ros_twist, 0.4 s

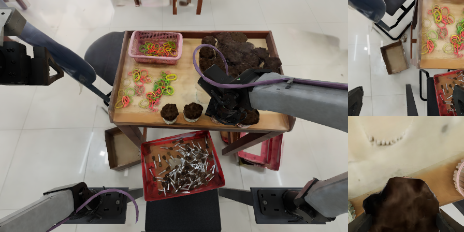R 285 -114 47, 21 -11 -97, -39 -92 2, 49. L 272 348 298, 45 -1 -89, 0 -100 2, 90. Camera 56 52 578, 38 0 -92, 0 -100 0

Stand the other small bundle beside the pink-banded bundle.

right_twist: {linear: {x: -0.003, y: -0.002, z: -0.015}, angular: {x: 0.01, y: 0.00, z: 0.00}}
right_gripper: {position: 0.042}
left_twist: {linear: {x: 0.000, y: 0.000, z: 0.000}, angular: {x: 0.00, y: 0.00, z: 0.00}}
left_gripper: {position: 0.090}
